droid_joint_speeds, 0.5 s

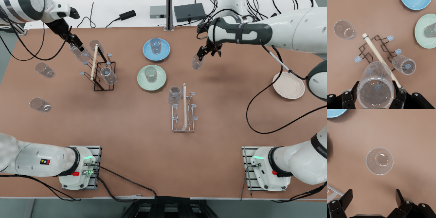R joints 25 27 2 -99 6 125 -4, 576 -210 161, -7 10 -99, 46 -88 -12, 88. L joints -5 6 6 -111 -6 113 35, 564 501 284, -6 -10 -99, -54 -84 11, 69. Camera -10 29 936, 32 2 -95, 0 -100 -2

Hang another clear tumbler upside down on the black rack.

[0.06, 0.04, -0.04, -0.01, -0.11, 0.05, 0.09, 0.00, 0.00, -0.01, 0.00, -0.07, 0.09, 0.12, 0.03, 0.67]
